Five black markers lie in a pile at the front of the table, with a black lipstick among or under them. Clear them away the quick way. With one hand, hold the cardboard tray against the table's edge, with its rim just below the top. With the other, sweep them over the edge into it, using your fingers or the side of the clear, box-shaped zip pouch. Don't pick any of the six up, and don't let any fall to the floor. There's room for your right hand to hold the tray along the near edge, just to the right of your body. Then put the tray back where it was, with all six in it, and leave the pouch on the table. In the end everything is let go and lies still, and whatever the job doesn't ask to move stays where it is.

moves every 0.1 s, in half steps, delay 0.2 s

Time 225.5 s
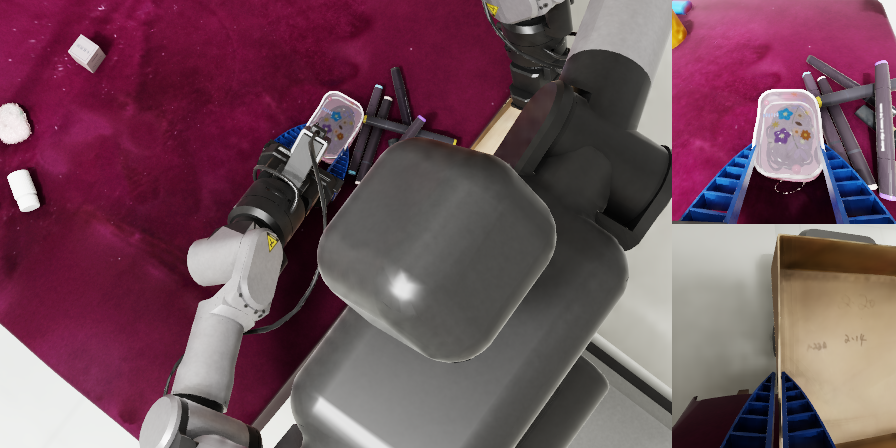C580 R585882354529583453436480426006e583760370 L497866345543557570585501447061e458798237

L535500494e502500506
L530500496500504500490
L530500496501506502490
L530500496
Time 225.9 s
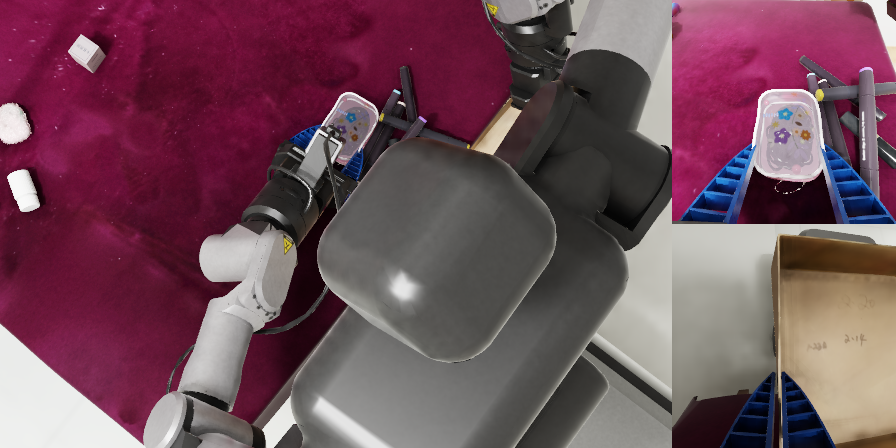C580 R585882354529583453436480426006e583760370 L503866344544557569584500446061e460798237

L535500494499504498490
L530500496
L529500497500504500490
L531500497
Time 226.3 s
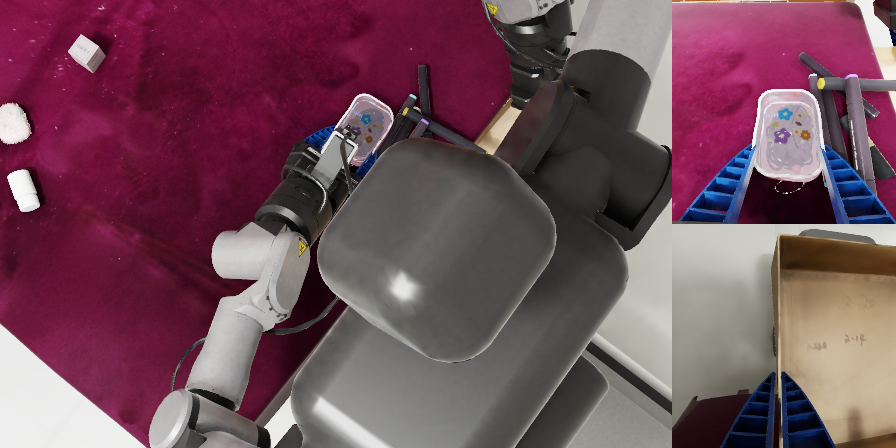C580 R585882354529583453436480426006e583760370 L508866344546558568583500444061e461799238

L536500496499504498490
L530500496
L529500497
L533500496502502499490
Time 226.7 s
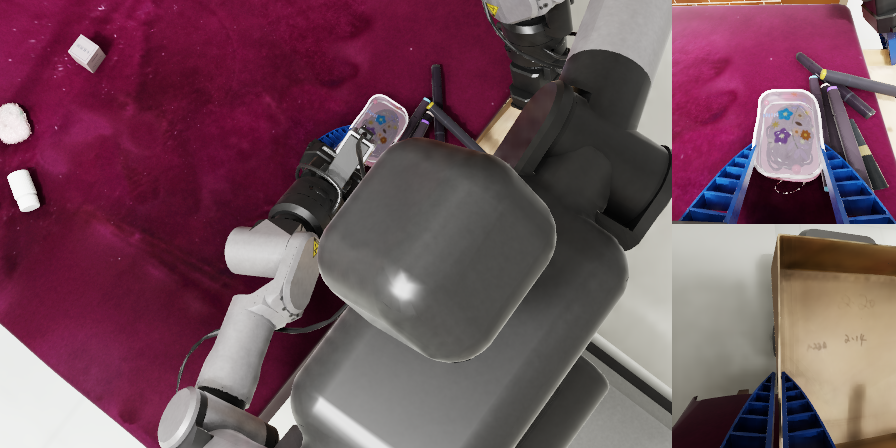C580 R585882354529583453436480426006e583760370 L513866344547558567582500442061e464800238

L536500496502504499490e505500506
L529500497e502498509
L527500498
L530500498500504500490
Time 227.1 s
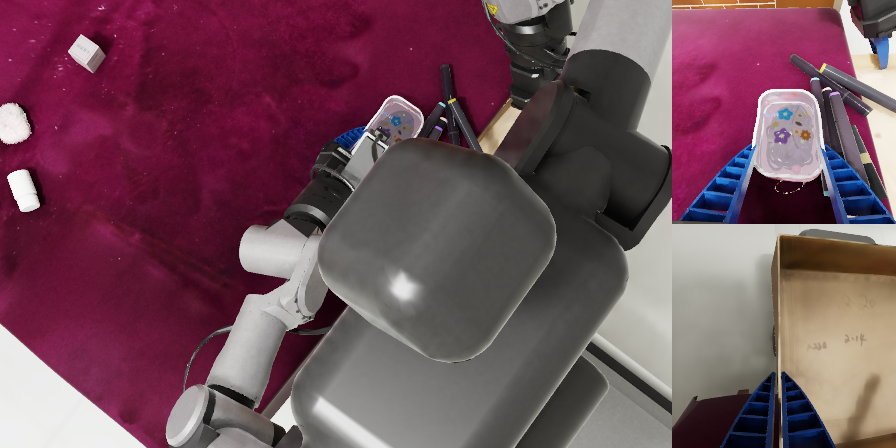C580 R585882354529583453436480426006e583760370 L519866343548557566581500441061e466801239

L534500497
L526500497
L526500497
L530500498499502498490
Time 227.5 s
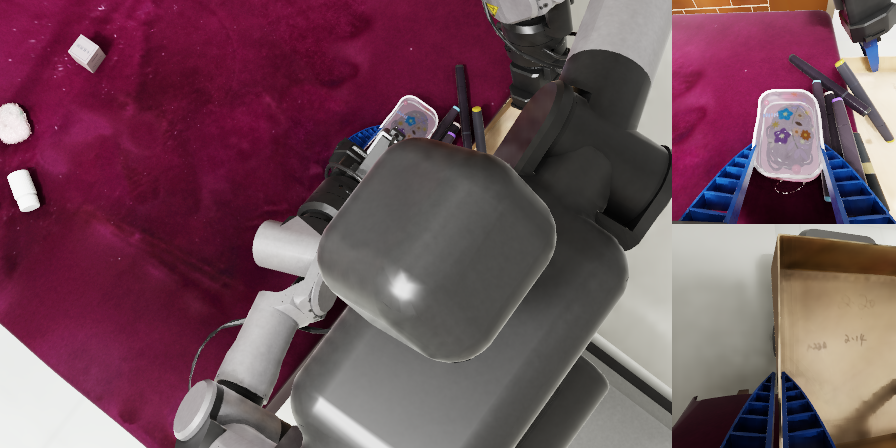C580 R585882354529583453436480426006e583760370 L524866343549557566580501440061e468801240

L534500497e511502509
L527502498
L527500498501504502490
L530500498
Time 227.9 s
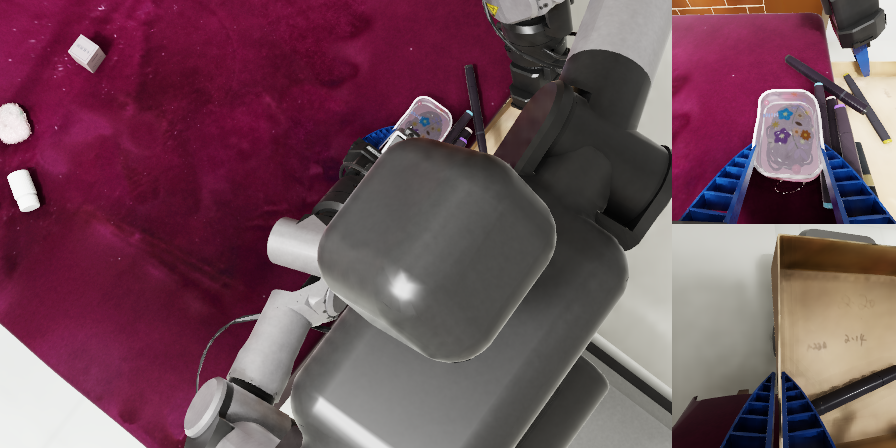C580 R585882354529583453436480426006e583760370 L530866343550557565579500439061e471802241

L534502497
L527502498
L526500499
L528500500e511500509
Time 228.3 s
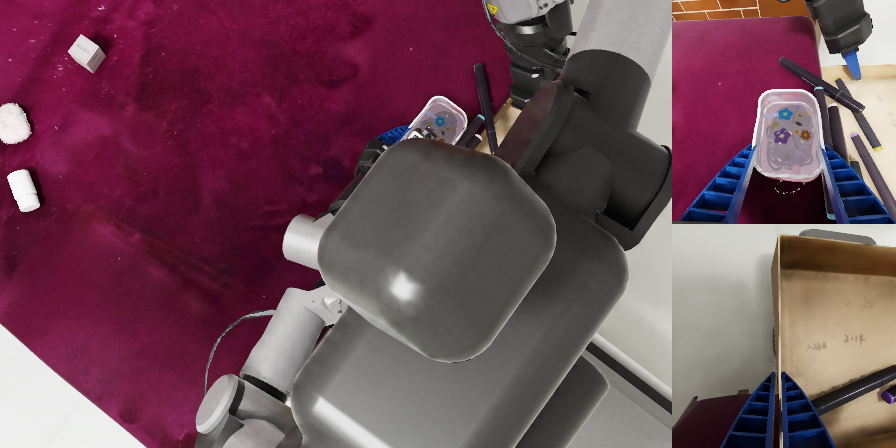C580 R585882354529583453436481426006e583760370 L535866343551557564578501438061e474803242

L531500500499502498490e509500511
L527500498
L523500499
L523502499
